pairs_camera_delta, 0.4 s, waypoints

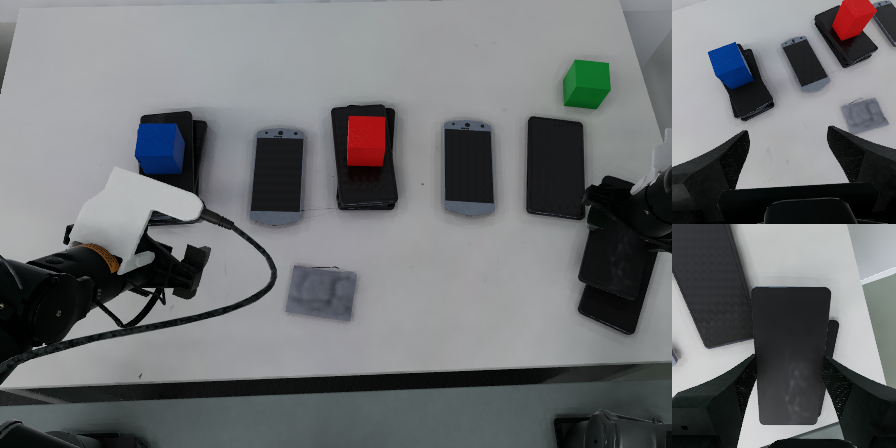R 367 10 739, 5 28 96, 92 35 -15, 73. L -194 24 654, 19 -15 97, 94 33 -13, 93. Camera 728, 1 -40 -92

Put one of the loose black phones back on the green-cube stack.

R: position x=-33 y=-72 z=+24 rotation rx=-0.5 ry=-3.4 rz=-7.6 grip=-5 | L: position x=+0 y=+0 z=+0 rotation rx=+0.1 ry=+0.0 rz=+0.0 grip=+1
